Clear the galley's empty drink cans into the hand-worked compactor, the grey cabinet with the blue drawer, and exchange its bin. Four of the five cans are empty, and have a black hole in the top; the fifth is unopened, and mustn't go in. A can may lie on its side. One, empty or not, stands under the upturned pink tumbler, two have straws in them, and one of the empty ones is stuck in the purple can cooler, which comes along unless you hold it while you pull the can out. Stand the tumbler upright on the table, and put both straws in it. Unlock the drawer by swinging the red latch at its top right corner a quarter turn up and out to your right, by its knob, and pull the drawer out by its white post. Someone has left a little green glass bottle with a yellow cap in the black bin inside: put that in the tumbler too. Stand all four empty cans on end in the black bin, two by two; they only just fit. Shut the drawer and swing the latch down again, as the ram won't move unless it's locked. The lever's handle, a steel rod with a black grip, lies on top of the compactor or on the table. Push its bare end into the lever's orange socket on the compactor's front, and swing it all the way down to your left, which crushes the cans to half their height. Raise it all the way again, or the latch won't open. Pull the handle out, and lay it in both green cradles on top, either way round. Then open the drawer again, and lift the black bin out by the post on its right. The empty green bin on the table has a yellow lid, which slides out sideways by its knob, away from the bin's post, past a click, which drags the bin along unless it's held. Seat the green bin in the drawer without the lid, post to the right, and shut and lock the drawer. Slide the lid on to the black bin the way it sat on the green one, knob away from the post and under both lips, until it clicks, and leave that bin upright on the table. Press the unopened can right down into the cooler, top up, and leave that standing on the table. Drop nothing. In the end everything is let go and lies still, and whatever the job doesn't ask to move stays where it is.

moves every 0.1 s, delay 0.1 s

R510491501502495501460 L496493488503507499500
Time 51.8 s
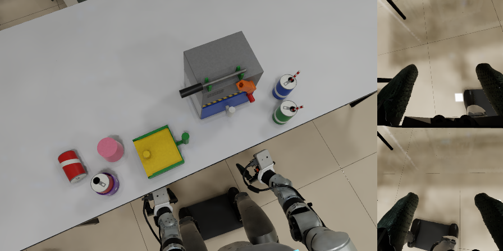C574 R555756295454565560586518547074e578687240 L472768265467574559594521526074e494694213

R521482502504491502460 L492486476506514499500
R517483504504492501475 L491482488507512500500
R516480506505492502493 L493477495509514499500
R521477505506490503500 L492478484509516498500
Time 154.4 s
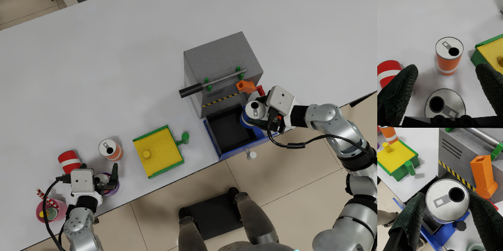C574 R542672312427561531538499592052e600653264 L442693280501555583600501499074e461672202

R491504497500497501490 L498503509498501499500
R493502499500497501490 L499501508499501499500
R494502499 L498500508499501499500
R495502499500498501490 L499499508
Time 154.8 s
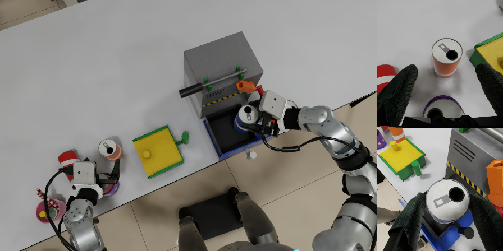C574 R539673309425561527533499594052e599655264 L443694283504558581600500495074e460671206

R494503499 L499499508500501499500
R494502500500498501490 L499499508500501499500
R496501501 L498497506
R500500503 L498498503
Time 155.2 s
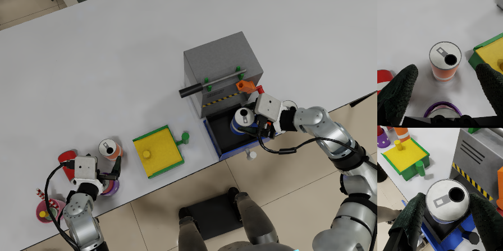C574 R537674308424561524530499595052e598655265 L444695286506560580600500492074e460670209

R501500503 L498496502
R501499503 L498495502
R502500503 L498495502
R502500503 L498495502
R502499503 L497495501
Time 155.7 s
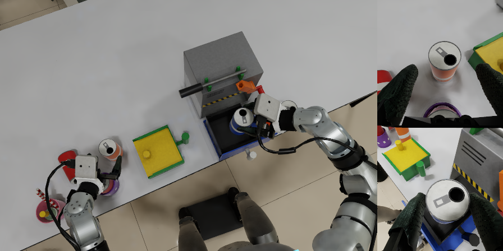C574 R536674308424561524529499596052e598655265 L444695286507560580600500492074e460670209

R501499502 L498497501
hold
hold
hold
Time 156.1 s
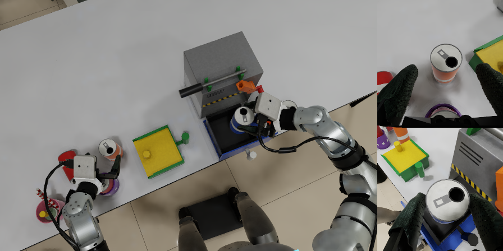C574 R537674309424560525530499595052e598656265 L443694286506559580600499493074e460670210

hold
R501512503499503499490
R502523507499506498490
R503529511499506498490
R503529512500505498490
R502527516500503499490
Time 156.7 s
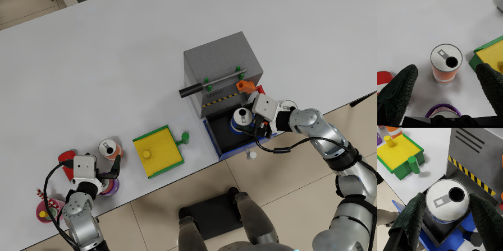C574 R537682311426561528536501593052e597659264 L443694286506559580600499493074e460670210

R500525517
R500516512
R499513509
R498512508
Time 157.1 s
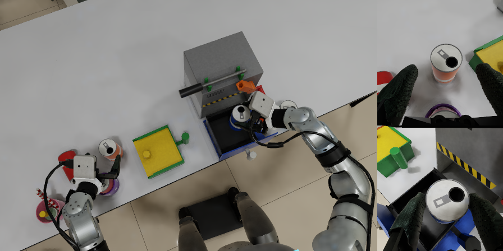C574 R538690316427562530539501592052e594662264 L443694286506559580600499493074e460670210

R498513509
R498508506
R498506504
R498506502
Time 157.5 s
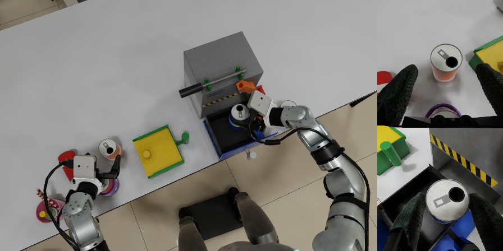C574 R538694319427562530539501592052e592663265 L443694286506559580600499493074e460670210

R498507502
R498507502
R498507502
R498507502
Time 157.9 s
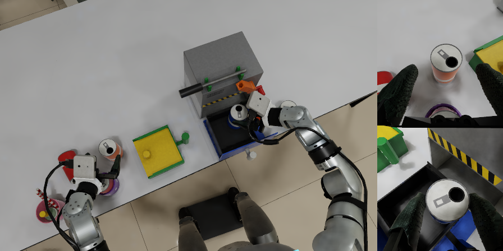C574 R538697319427562529538501592052e591664265 L443694286506559580600499493074e460670210

R498505501
R498501501
hold
hold
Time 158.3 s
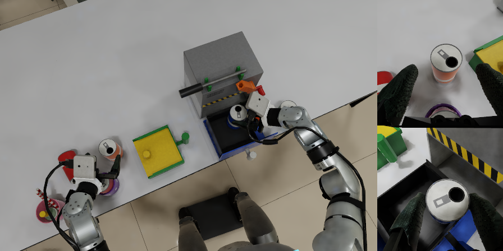C574 R538699320427562529538501592052e591665265 L443694286506559580600499493074e460670210

hold
hold
hold
hold
hold
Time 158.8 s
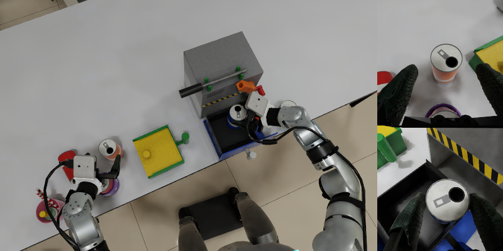C574 R537699320427562529538501593052e590664265 L443694286506559580600499493074e460670210

hold
R500500499500500500514
R500500499500500500508
R500500500500500500505
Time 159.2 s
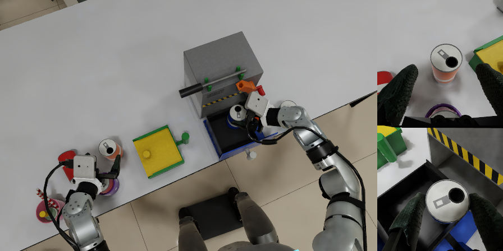C574 R537699320427562529538500593056e590664265 L443694286506559580600499493074e460670210

hold
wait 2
L501506507
L501510513
L500513515
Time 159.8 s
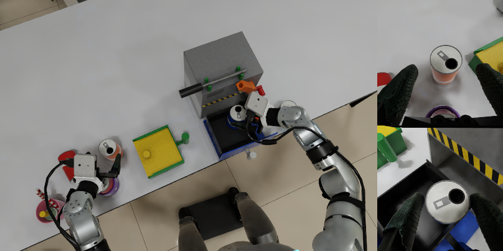C574 R537699320427562529538500593059e590664265 L444695288507559581600499493074e460670211

L499510508
L500509506
L501508507
L501507508500500500500
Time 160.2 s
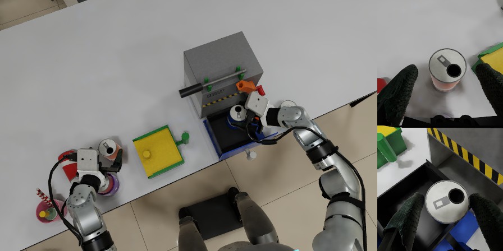C574 R537699320427562529538500593059e590664265 L444698292506559581600499493074e461671215

L500507506
L501506506
L501506507
L501506507
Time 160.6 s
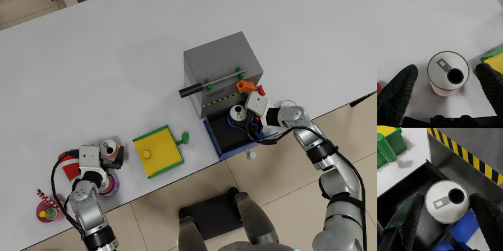C574 R537699320427562529538500593059e590664265 L444700294506559581600498493074e462671217

L501505504
L501503502
hold
hold
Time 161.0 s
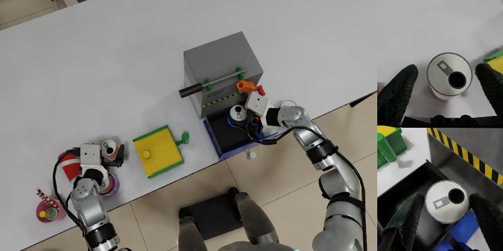C574 R537699320427562529538500593059e590664265 L444701295506559581600498494074e463671219

L502500501
L502499501
L502499501
hold
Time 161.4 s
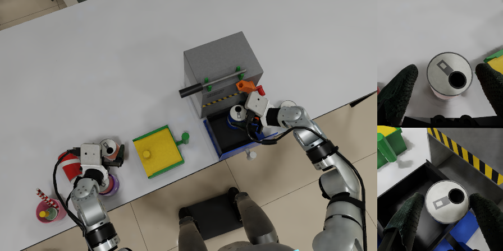C574 R537699320427562529538500593059e590664265 L444702295506559580600499493074e463671219

hold
hold
hold
hold
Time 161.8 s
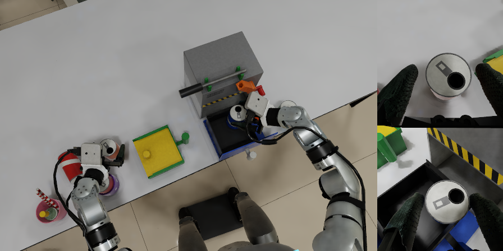C574 R537699320427562529538500593059e590664265 L444701295506559580600499493074e463671219

L500500500500500499460
L500500499499500499460
L499501499499500500460
L499502499499499500460
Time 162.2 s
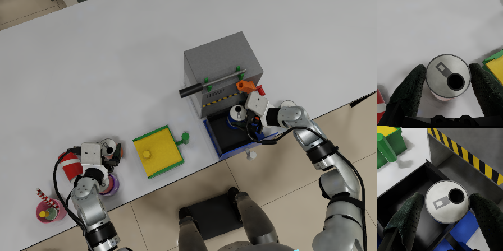C574 R537699320427562529538500593059e590664265 L444701296506559581600499493052e463671219

L499501499500499500460
L499501499500500500460
hold
hold
hold
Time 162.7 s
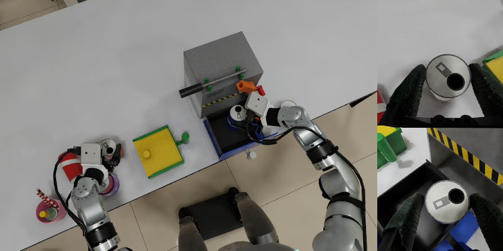C574 R537699320427562529538500593059e590664265 L444701296506559580600499493052e463671219

hold
R507491497500500500515 L501484500
R514482494500500500515 L503468500500501499490
R514478492500500501508 L514459504503504498490
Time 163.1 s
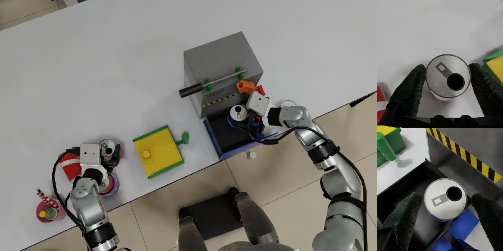C574 R540697320428563530538499592069e592664265 L443699295506560580600499493052e462670219

R510480491 L524460508506507497490
R509482492 L529463510507508496490
R506487495 L520472508506506498490
R508491495499501501500 L522475507506506498490
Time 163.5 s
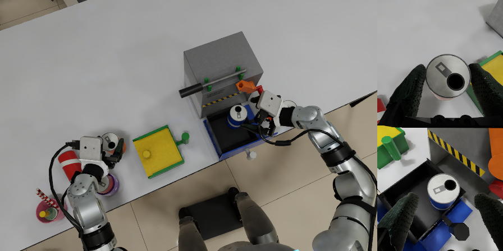C574 R544691318428562531538499592073e597661263 L450687297512556582599497487052e461668219

R513494495499503501500 L528474508506508497490
R517493494500505502500 L534469510507510497490
R510493496501503502500 L526477508506507498490
R511493497501504502500 L529483507505508498490
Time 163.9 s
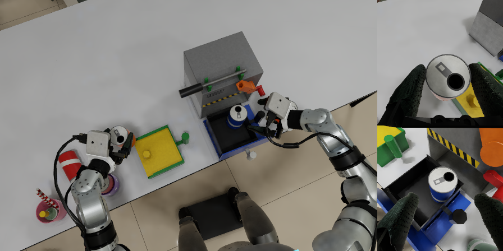C574 R549689316429562532541500591073e601660260 L458679300521551584598496479052e461667221

R515494497501505502500 L535483507506509498490
R519495496501507502500 L541483508506510498490
R512494498501505502500 L531485506505508499490
R513494499501505503500 L531488506505508499490
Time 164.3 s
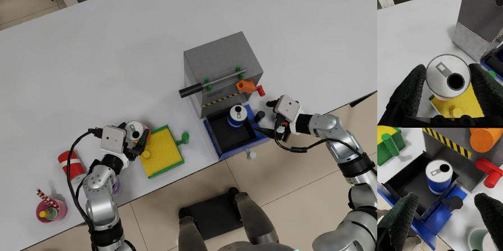C574 R554689314430561537547500588073e604660256 L470675302530546584595495469052e463668223

R517496499501506502500 L536490507505509499490
R521497499502507502500 L544491507505511499490
R513495500502505502500 L532492505504508500490
R513495501502505502500 L532493504503507501490
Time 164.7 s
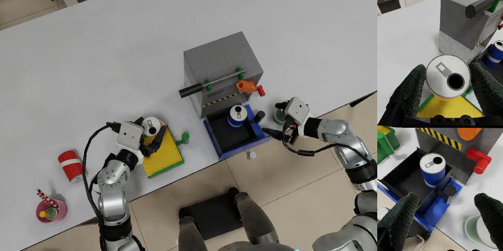C574 R560688313432560542553500585073e607660252 L481673304539542582591495459052e466670226

R516497502502505502500 L537494505502508501490
R521498502501507502500 L545494505501510501490
R515497502501505502500 L532496503501508501490
R516499503501506502500 L532497502499508502490
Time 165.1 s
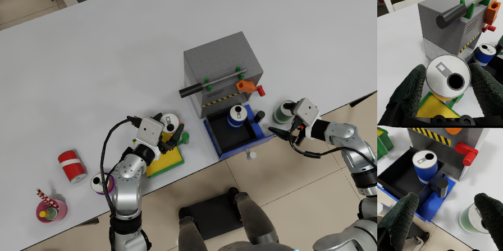C574 R565688314433558547558500581073e609661249 L493672305546541579587497451052e469670230

R518501503501506502500 L537497503499508503490
R522503504501508502500 L545497503498510503490
R516502503501506501500 L532499502498507503490
R516502503501506501500 L531500502497507504490
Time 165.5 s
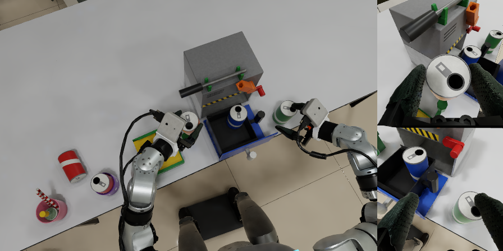C574 R571689315436556552563500577073e610661246 L506672306552544573582498443052e473669236

R518504503501506501500 L535502502496507504490
R521506503500507501500 L540502502495508505490
R517504503500506500500 L529502502496506504490
R515504502500505500500 L524502502496504504490
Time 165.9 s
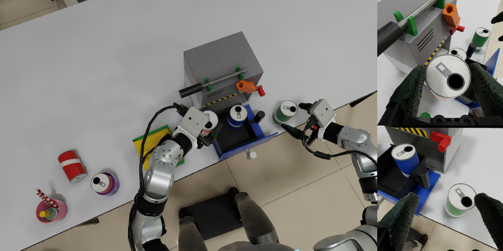C574 R576690316439555557568501573073e611662244 L518672306556550566576499435052e478666241

R514505501500505500500 L522502502497504504490
R514505501500505499500 L523501501497504504490
R512504501501504499500 L518501501498503503490
R510503501500503499500 L515500501498503502490
